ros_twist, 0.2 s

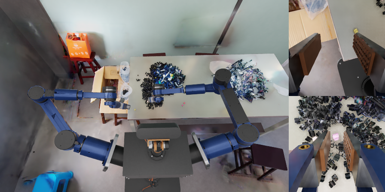R 455 -14 51, 48 8 -87, 17 -99 0, 18. L 349 203 142, 41 -11 -91, -26 -97 0, 44. Camera -177 42 1191, 50 1 -86, -1 -100 -2

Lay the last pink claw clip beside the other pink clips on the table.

right_twist: {linear: {x: 0.004, y: -0.010, z: 0.000}, angular: {x: -0.02, y: 0.02, z: -0.05}}
right_gripper: {position: 0.018}
left_twist: {linear: {x: 0.000, y: 0.000, z: 0.000}, angular: {x: 0.00, y: 0.00, z: 0.00}}
left_gripper: {position: 0.045}
